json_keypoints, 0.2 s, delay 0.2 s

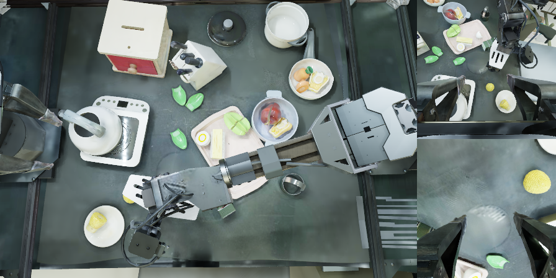R -146 90 68, -6 16 -98, 36 92 13, 58. L -64 219 322, -15 -67 -73, -98 2 19, 59. Camera -141 -11 708, 20 -1 -98, -2 -100 1
{"right": {"points": [-138.3, 70.3, 185.7, -160.0, 54.0, 62.5, -131.5, 125.8, 72.6]}, "left": {"points": [-45.2, 299.4, 409.1, -102.3, 220.1, 329.1, -24.8, 218.6, 314.1]}}

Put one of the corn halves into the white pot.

{"right": {"points": [-132.3, 66.7, 206.5, -160.1, 58.6, 83.5, -128.1, 129.5, 97.0]}, "left": {"points": [-45.2, 299.4, 409.0, -102.3, 220.1, 328.9, -24.8, 218.7, 314.0]}}
